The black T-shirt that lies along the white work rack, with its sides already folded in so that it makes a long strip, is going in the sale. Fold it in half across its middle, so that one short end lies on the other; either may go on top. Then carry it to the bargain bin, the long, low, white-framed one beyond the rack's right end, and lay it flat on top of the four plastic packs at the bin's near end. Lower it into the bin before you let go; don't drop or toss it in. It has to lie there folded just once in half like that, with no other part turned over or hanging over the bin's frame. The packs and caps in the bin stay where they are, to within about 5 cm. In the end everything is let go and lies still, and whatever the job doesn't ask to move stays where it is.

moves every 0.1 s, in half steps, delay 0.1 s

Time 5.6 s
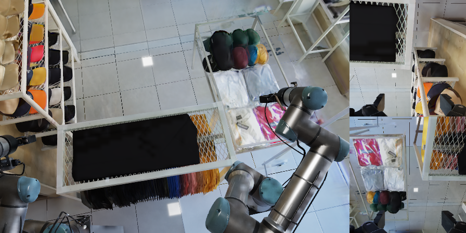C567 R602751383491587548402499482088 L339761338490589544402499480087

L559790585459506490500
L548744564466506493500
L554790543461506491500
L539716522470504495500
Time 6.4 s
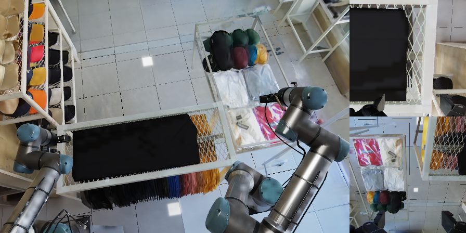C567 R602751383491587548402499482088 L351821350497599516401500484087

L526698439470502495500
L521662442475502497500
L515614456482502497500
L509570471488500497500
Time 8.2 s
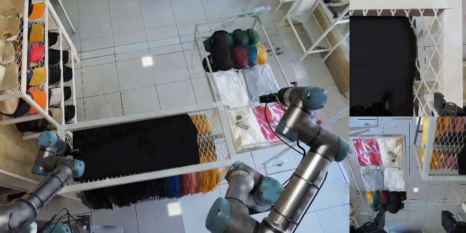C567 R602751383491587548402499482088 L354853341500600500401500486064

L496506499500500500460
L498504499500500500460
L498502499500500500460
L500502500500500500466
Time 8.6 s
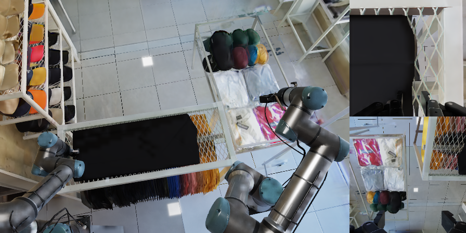C567 R602751383491587548402499482088 L354855341500600500401500486026

L500500500500500500482
L500500500500500500490
L502488501500500500490
L504476501500500500490
L506464500
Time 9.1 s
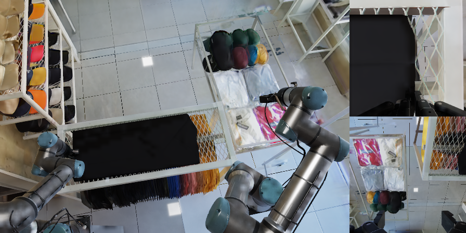C567 R602751383491587548402499482088 L354855341500600500401500486010

L507454503
L509450504
L509448504
L509448504
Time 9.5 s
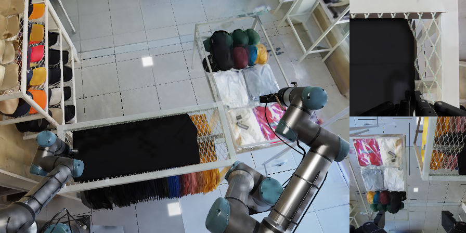C567 R602751383491587548402499482088 L354850341500600500401500486010

L509454504
L507466503
L506478502
L503486503
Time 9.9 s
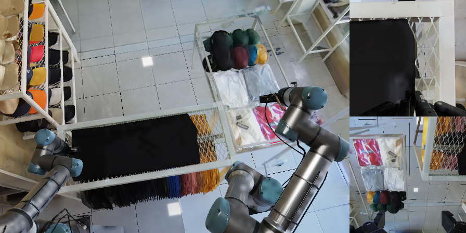C567 R602751383491587548402499482088 L355845341500600500401500486010

L503492503
L503494503
L503496503
L503496503
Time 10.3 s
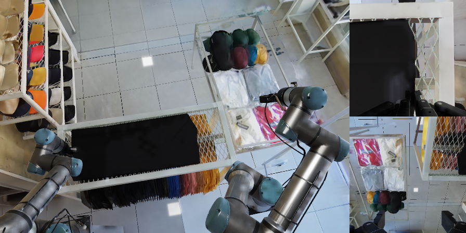C567 R602751383491587548402499482088 L355844341500600500401500486010

hold
hold
hold
L505494504
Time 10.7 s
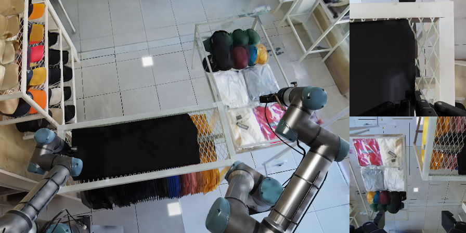C567 R602751383491587548402499482088 L356843341500600500401500486010

L521474519
L546444542
L579404563
L613362579
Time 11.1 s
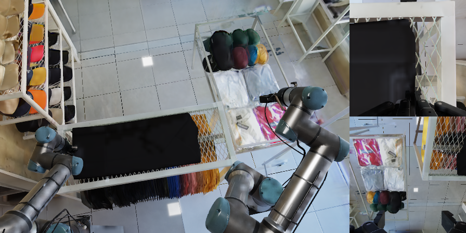C567 R602751383491587548402499482088 L359839344500600500401500486010

L643320584
L619350564
L634322552
L647298536
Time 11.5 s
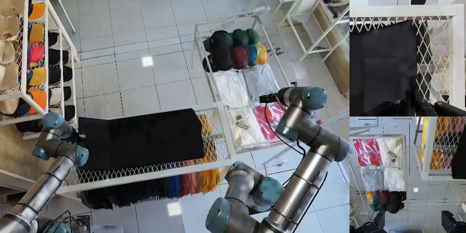C567 R602751383491587548402499482088 L373823353500600500401500486010

L617334524
L630306508
L634290488
L605330485
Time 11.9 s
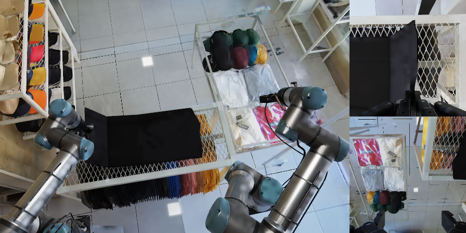C567 R602751383491587548402499482088 L388801357500600500401500486010

L607316469
L598316452
L591316443
L577332440
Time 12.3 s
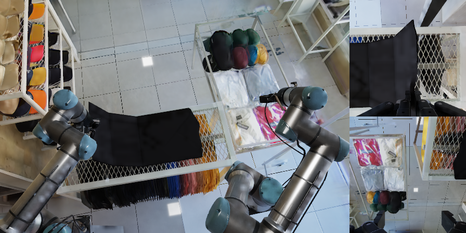C567 R602751383491587548402499482088 L402778354500600500401500486010

L556370449
L535414464
L520450478
L509474488
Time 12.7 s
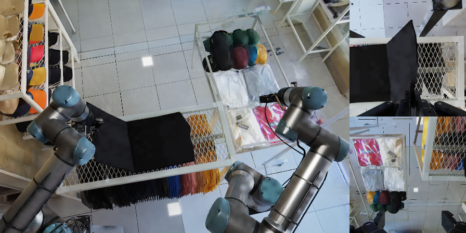C567 R602751383491587548402499482088 L410761348500600500401500486010

L502488494
L501496498
hold
L499504502
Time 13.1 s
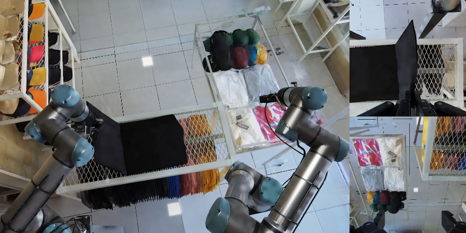C567 R602751383491587548402499482088 L411758346500600500401500486010

L499506502
L499506502
L499506502
L497504501
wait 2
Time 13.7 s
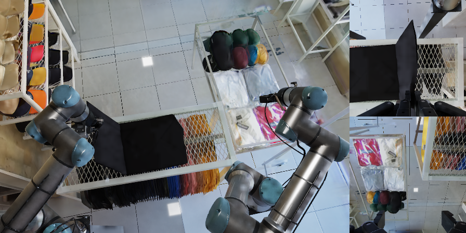C567 R602751383491587548402499482088 L411759346500600500401500486010

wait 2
L510502506
L541514527
L586532555
L644556586
L703586612
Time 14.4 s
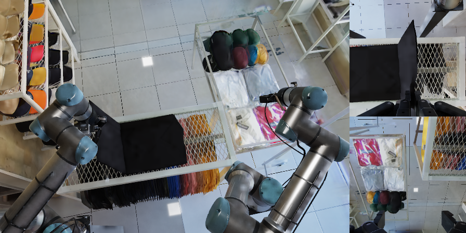C567 R602751383491587548402499482088 L414761349500600500401500486010

L676576594
L718606602
L756642602500498500490
L713620581
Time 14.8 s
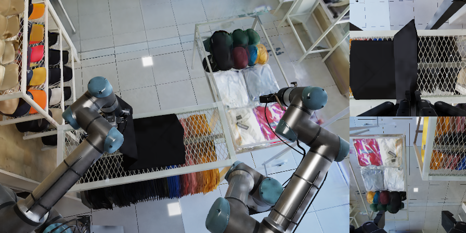C567 R602751383491587548402499482088 L440773363500600500401500486010

L753658577
L690622553
L731664547500498500490
L677628531
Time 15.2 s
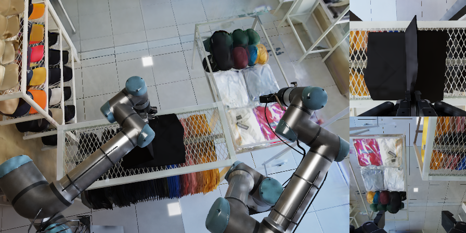C567 R602751383491587548402499482088 L464788372500600500401500485010

L719674523500496500490
L668636514
L704680505
L655640498
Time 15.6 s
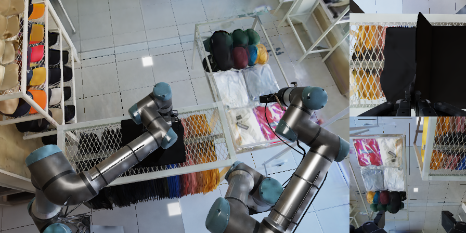C567 R602751383491587548402499482088 L490808375500600500401499484010

L681678487
L691702474
L656666475
L652672467501498498490
